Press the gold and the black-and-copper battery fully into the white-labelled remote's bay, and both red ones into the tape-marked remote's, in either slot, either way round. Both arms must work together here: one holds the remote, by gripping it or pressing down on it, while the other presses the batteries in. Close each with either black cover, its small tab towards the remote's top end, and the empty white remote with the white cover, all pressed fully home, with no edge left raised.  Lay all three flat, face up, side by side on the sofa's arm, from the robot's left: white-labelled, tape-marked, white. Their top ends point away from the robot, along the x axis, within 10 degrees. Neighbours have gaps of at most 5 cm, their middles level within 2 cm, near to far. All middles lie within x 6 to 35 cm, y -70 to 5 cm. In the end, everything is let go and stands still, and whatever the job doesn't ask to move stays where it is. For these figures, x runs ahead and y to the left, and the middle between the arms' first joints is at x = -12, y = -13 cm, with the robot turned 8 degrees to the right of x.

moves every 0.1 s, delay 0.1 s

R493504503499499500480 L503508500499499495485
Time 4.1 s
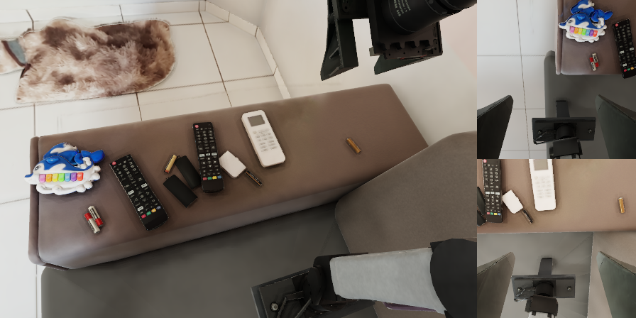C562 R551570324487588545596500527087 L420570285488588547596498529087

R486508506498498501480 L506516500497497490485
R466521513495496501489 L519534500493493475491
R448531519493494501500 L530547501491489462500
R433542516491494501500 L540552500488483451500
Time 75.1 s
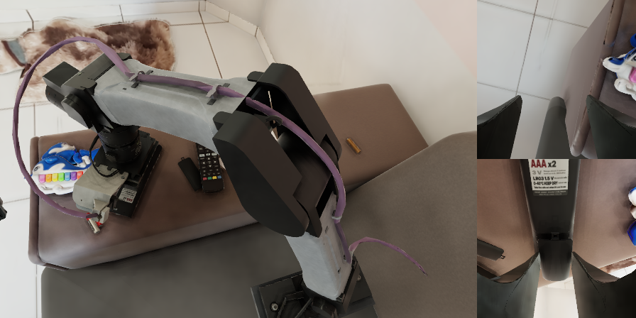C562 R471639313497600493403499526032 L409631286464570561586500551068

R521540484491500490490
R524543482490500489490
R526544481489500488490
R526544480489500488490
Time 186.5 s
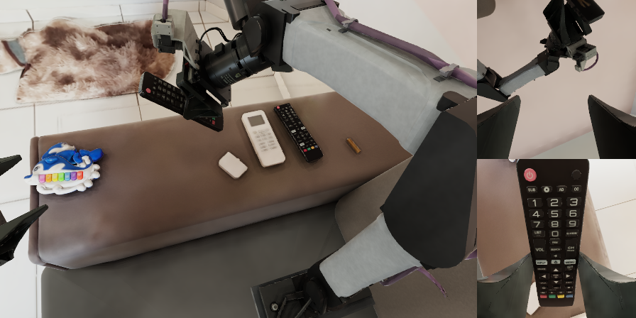C562 R495610332428569502504502600045 L449596284579516560443482580071

R587532554490537479490 L502505496
R591531548490537479490 L502504496
R595530538489537479490 L501503497
R598529531489537480490 L501502498
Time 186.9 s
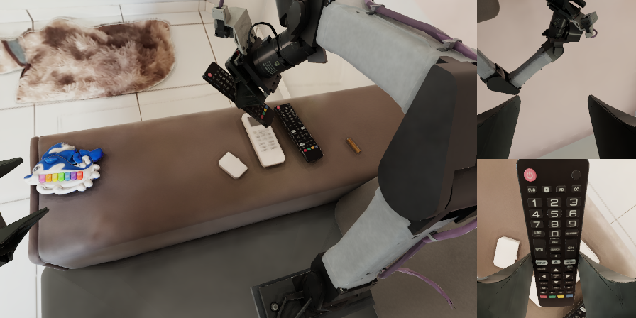C562 R523619346448583518543508590045 L449597283579517559444480581071

R602527521488537480490 L501502499
R604526514487537480490
R599526505487535481490
R593526499488533482490
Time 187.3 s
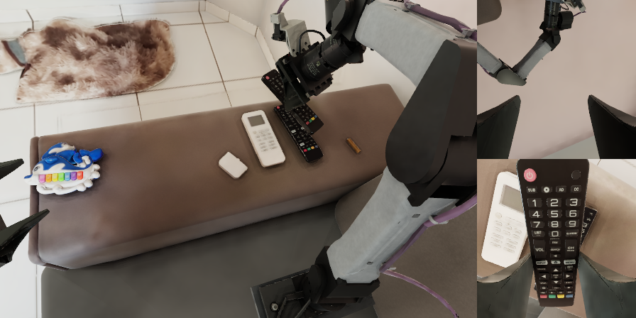C562 R555626351473594522576507565045 L449597283579518558445480581071

R569530496490524486490
R548534496492516489490
R527534499495509493490
R514535496495504496490
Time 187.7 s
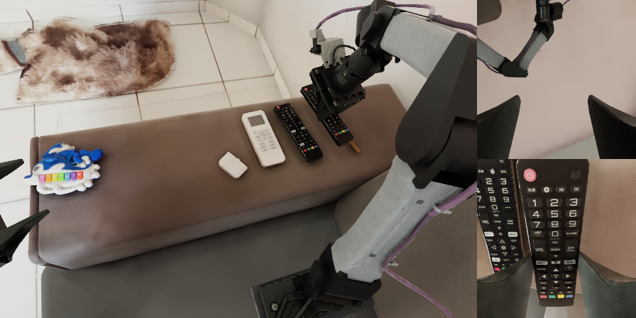C562 R575633351490597521590500543045 L449598283579518558445480581071

R509533492494502498490
R507530492494502498490
R506524494494501499490
R507520495495501499490
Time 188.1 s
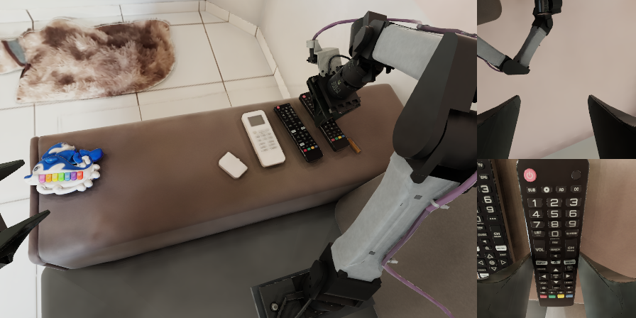C562 R576640350492598519591500542045 L449598283579518558445480581071

R507517496496501499490
R506515496496501498490
R506514495496501499490
R506514495496501499490
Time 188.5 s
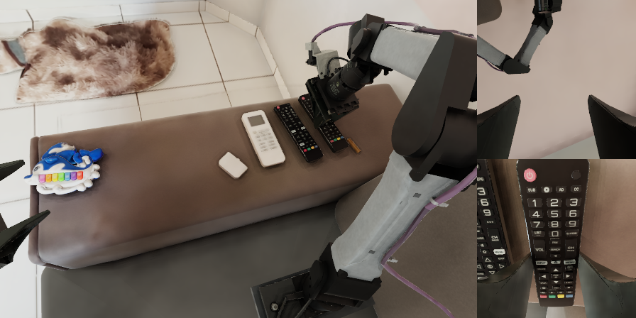C562 R576641350492598519591500542045 L449598283579518558445480581071

R506514495496501499490
R506513496496501499490
R505511496496501499490
R505507498
R504504499
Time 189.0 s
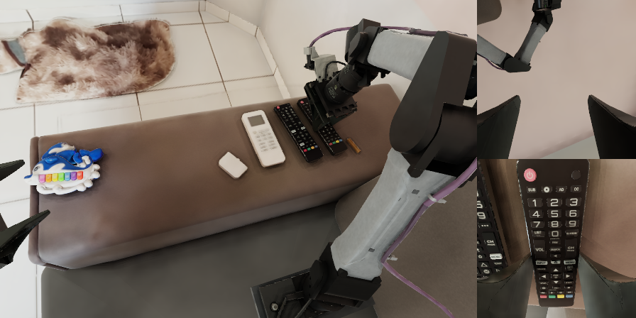C562 R576643349492598516591501542045 L449598283579518558445480581071

R503504499
R503503499499500499518
R504502500499500499518
R504499500500500499516
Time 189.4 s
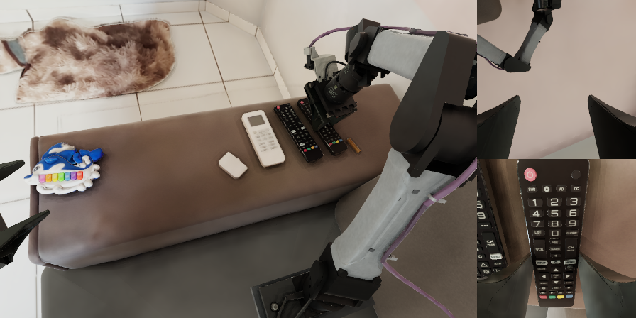C562 R576644349492598516591501541053 L449598283579518558445480581071

R501492503
R499478504
R498466505
R495455508504499500500
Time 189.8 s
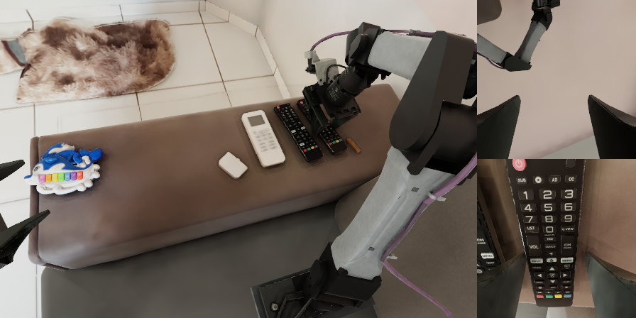C562 R577644347493599512592502540062 L449598283579518558445480581071

R492448510507498499500
R475455503508500499500
R460461498509502499500
R435473485507503500500
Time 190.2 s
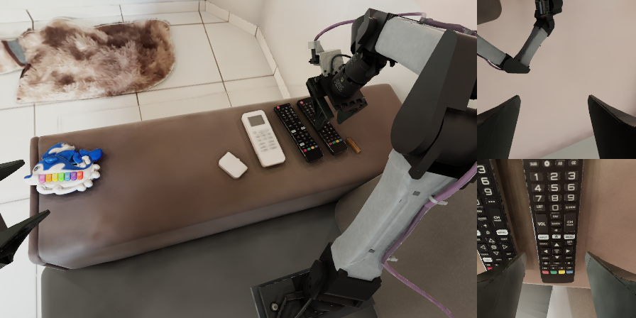C562 R575636347494599512592501540062 L449598283579518558445480581071

R421486473504505501500
R420492470503508501500
R425492470503510501500
R447489479505510501500
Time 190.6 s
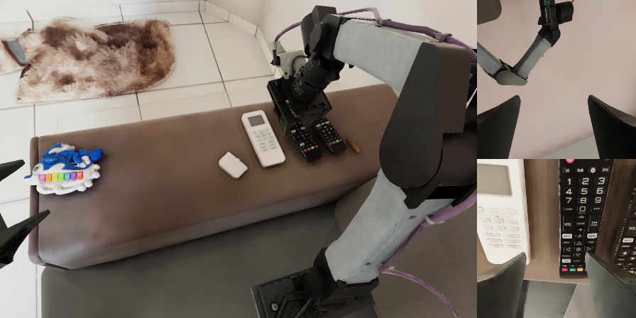C562 R551635339494599512592501540062 L449598283579518558445480581071

R465487487505509501500
R482486495505507501500
R491487499505505501500
R494487500505502501500
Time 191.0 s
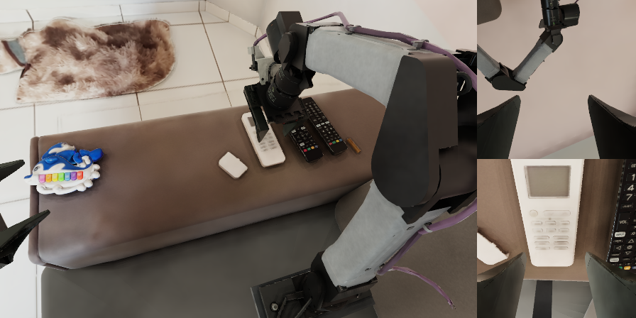C562 R540635334495599512594500533062 L449598283579518558445480581071

R494486501505500501500
R494486501505499501500
R494486501505499501500
R495488501505499501500
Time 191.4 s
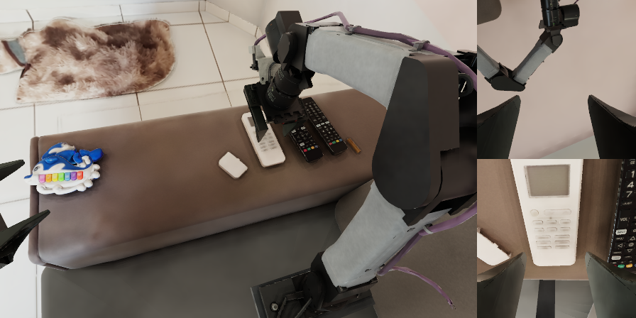C562 R540634334496599514595500531062 L449598283579518558445480581071

R497493500
hold
hold
hold
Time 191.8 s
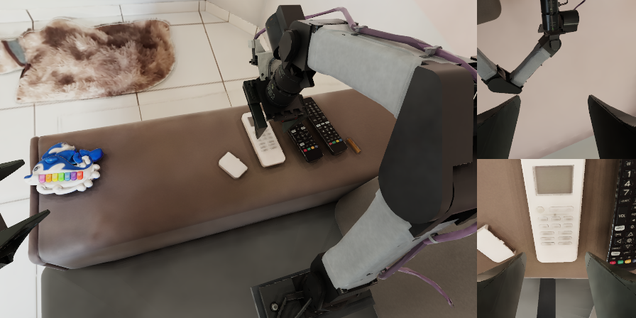C562 R539632334495598517595499532062 L449598283579518558445480581071

hold
hold
R500505501500500500517
R501510502500499500517
R502520502499499500510
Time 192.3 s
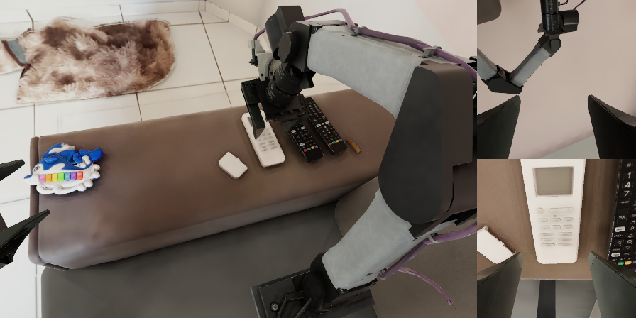C562 R539632335495598518595499532074 L449598283579518558445480581071

R503530501
R503534498497499500500
R504536495495499499500
R505528494494499499500
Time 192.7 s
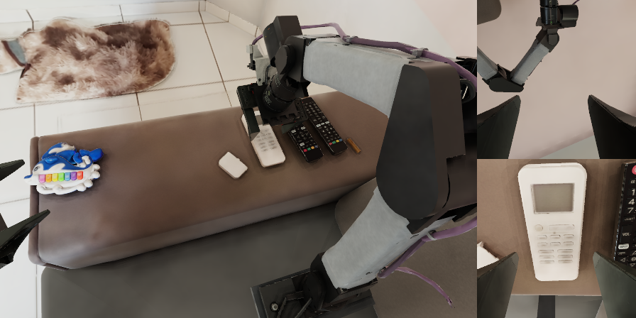C562 R538638336494597522595499532079 L449598283579518558445480581071

R504520496495499499500
R504514497496499499500
R503512497496499499500
R504512497496499499500
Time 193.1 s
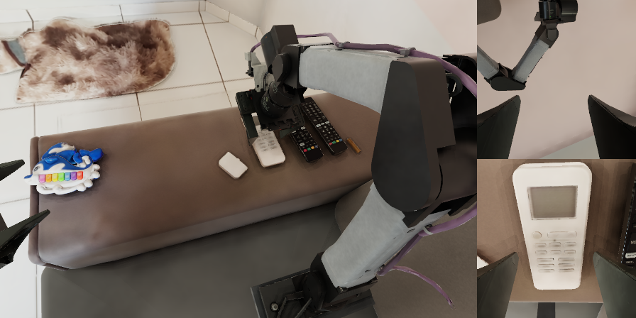C562 R538641336494598520595499532079 L449598283579518558445480581071

R504512497496499499500
R504512497496499499500
R503509497497499500500
R501505499
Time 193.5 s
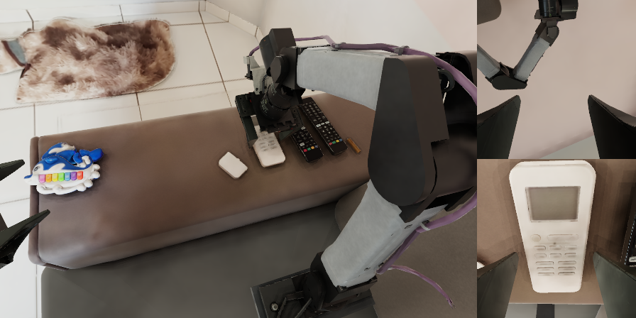C562 R539644335495598518595499533079 L449598283579518558445480581071

hold
hold
hold
hold
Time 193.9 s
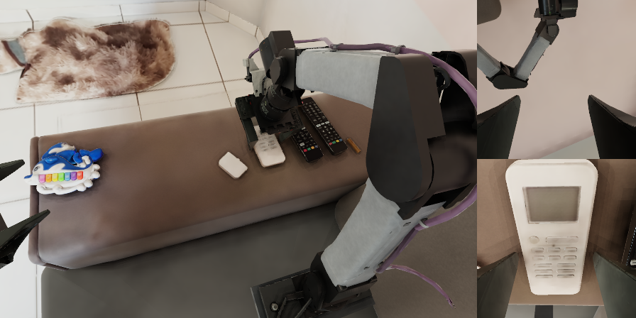C562 R539645335495598517594499533079 L449598283579518558445480581071

hold
hold
R500500500500500500460 L492501505505498504513
R500500500500500500460 L484502509510496507513
R500500500500500500460 L472503515516494512508
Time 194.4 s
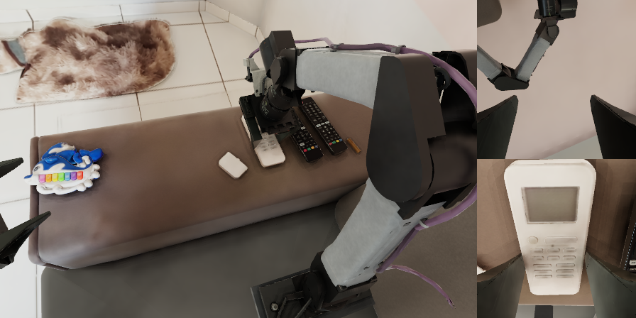C562 R539645335495598517594499533060 L448599283578518559444478580080

R500500500500500500460 L461502520521492517500
R500496500500500500460 L468498517519493515500
R500492500500500500460 L480495511512496509500
R500475500 L490495506506498504500
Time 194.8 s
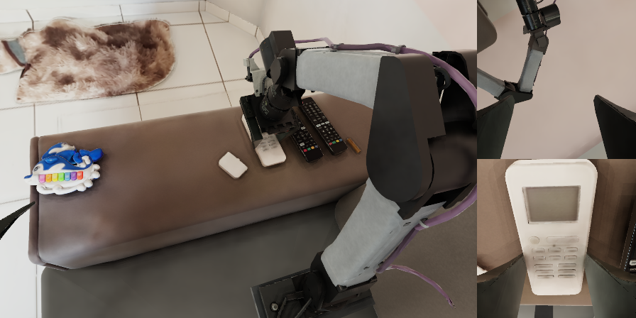C562 R539645335495598517594499533059 L439601288571517568443457571084

R500459501 L492495505505499504500
R488450507504495503490 L494496504504499504500
R477445515510489507490 L494496503504499503500
R452450514514474514490 L495495503503499502500
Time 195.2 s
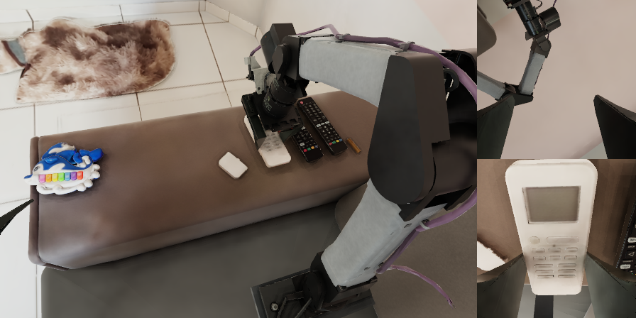C562 R539638333496599511594500534059 L439601289571517569444455569084

R429458509515459519490 L495495503502499502500
R409461499517447524490 L496496502
R400459496519440527490 L497497501
R398451486522438529490 L498497501
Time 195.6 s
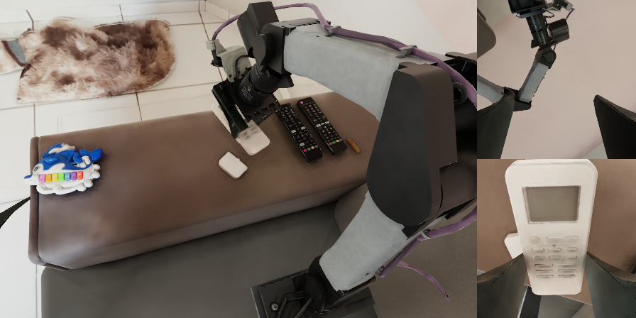C562 R520631334474595516573508568059 L438600289570516569444453568084

R398446478524436531490 L499498500
R401440467525437532490
R404437459526437533490
R409432450527439535490
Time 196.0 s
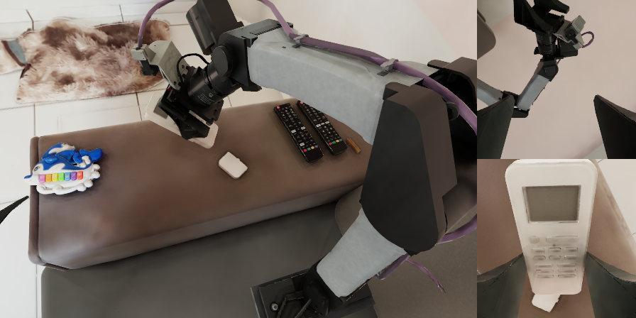C562 R490623328442581507516504599059 L437600290570517570444452568084

R414428443527440537490
R425426437525444537490
R434425433524447538490
R453434445519459532490
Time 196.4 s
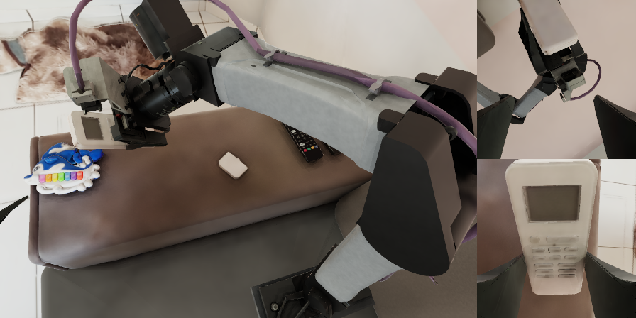C562 R464611312423561482461477589059 L437600290570516570443453568084

R468442457515469526490
R482453474510482518490
R489460484507489514490
R493464489505493511490
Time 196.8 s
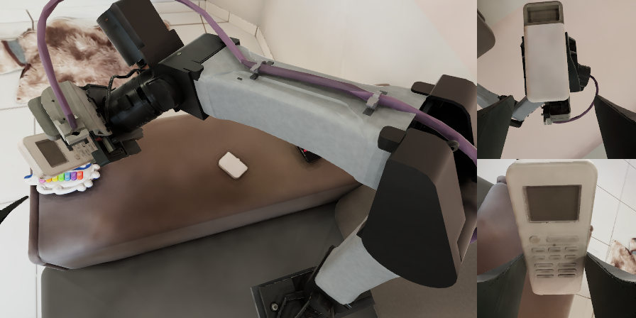C562 R455604302420550466444460572059 L437600290570516570443453568084

R495466491504495509490
R495467491504496508490
R495467492503496508490
R496472492502497507490
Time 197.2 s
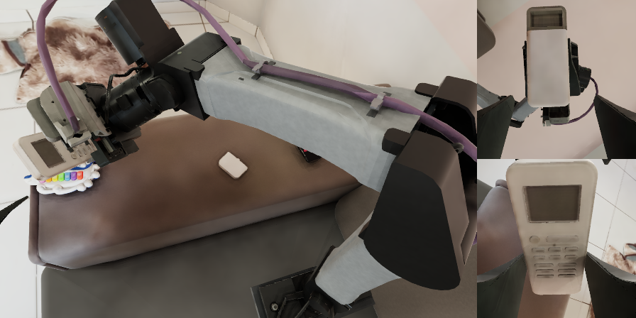C562 R454601301419547465444456570059 L437600289570516570444453568084

R498484494501498504490
R499496497
R499502500
R500502501
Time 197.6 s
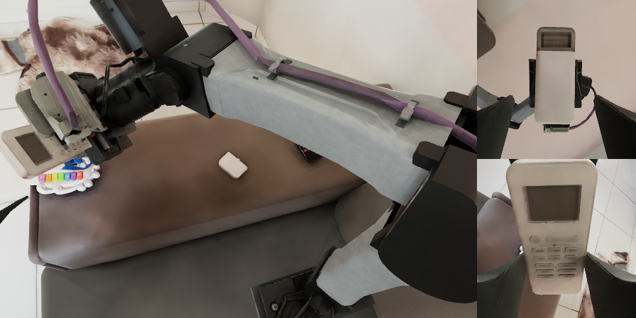C562 R453595299418544464445451567059 L437600289570517570444452568084

R500503501
R500503501
R500503501
R500503501
R500503501
R500503501
R500503501
R500503501
R500503501
R500503501
R500503501
R500503501
R500503501
R500503501
R500503501 L504498501
R500502501 L508495502501501501500
R500502501 L516489502
L523486503499500497500
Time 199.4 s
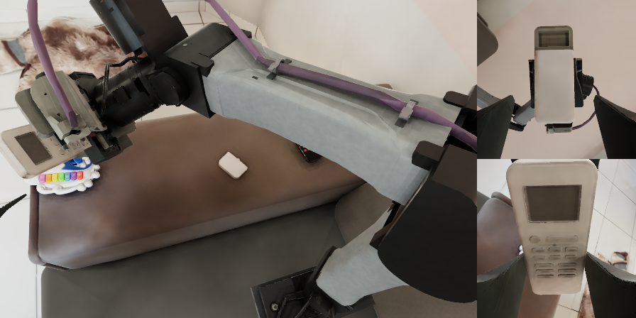C562 R453595300418544464445451568059 L437598290569518571446446565084

L528482502497500494500
L529478502492499488500
L528480502489499484500
L526483502487499482500
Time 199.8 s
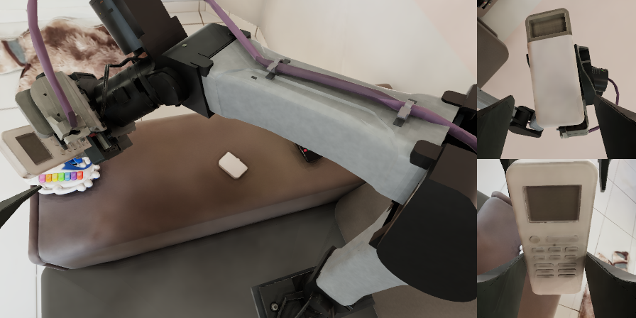C562 R453595300418544464445452568059 L444592291567518572454433559084

L520490501485499481500
L514498501484499483500
L508505501486499486500
L505509501490500491500
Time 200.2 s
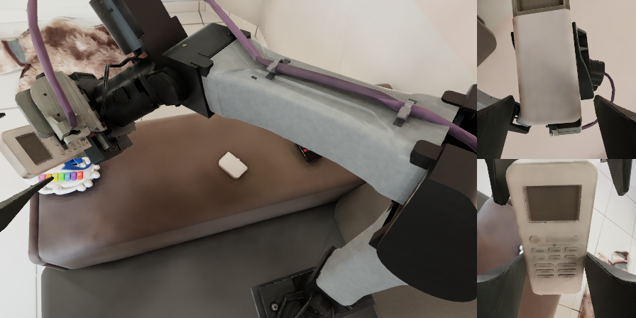C562 R453595300418544464445452568059 L450585292568515572448441562084

L504510500492500494500
L504510500494500495500
L504510500495500496500
L504510500495500497500
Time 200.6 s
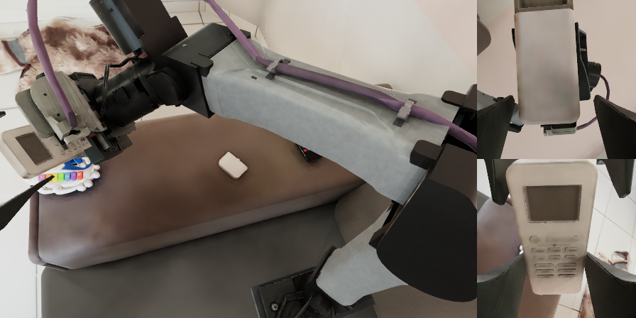C562 R453595300418544464445452568059 L450585292568515571446445563084

L503508500496500497500
L501505500
L501504500
L500502500
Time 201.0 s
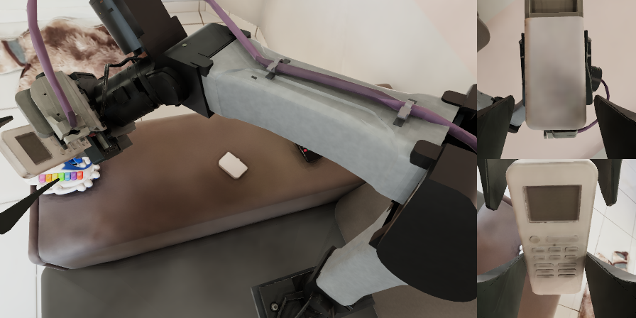C562 R453595300418544464445451568059 L451587292569515571444449565084

hold
hold
L500501501500500500460
L500501501500501500460
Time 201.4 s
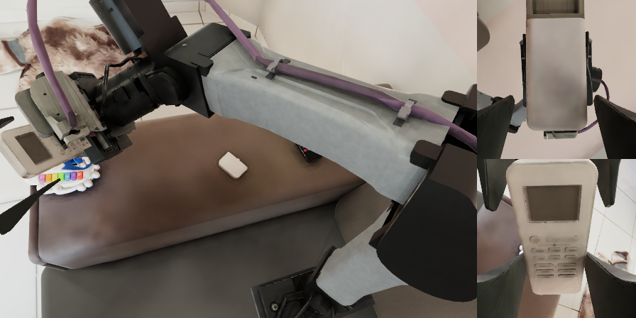C562 R453595300418544464445451568059 L451587292569515571444449565076

L500501500499501500460
L500500500500501500460
R498497502 L500498501502501502460
R498496502502500502490 L500497500502500502460
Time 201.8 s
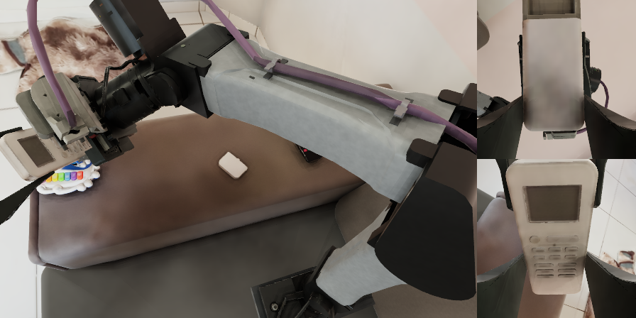C562 R453596299419545463444454569059 L451588292569516571443451566059

R498496502502500502490 L500498500
R499496501 L500498500
R499497501
R499497501
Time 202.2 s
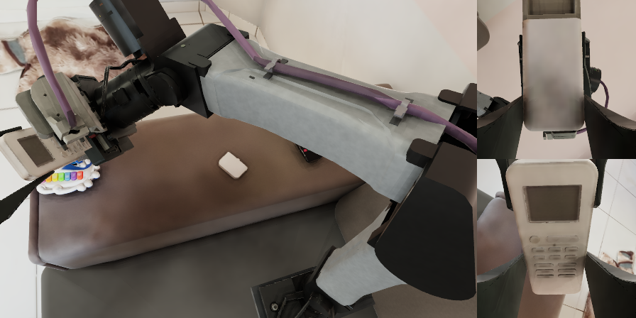C562 R453596299418545463444454569059 L451588292569516571444451566059

R499497501
R500497501
R500497501
R500498501501500501523
R499499501501500501523
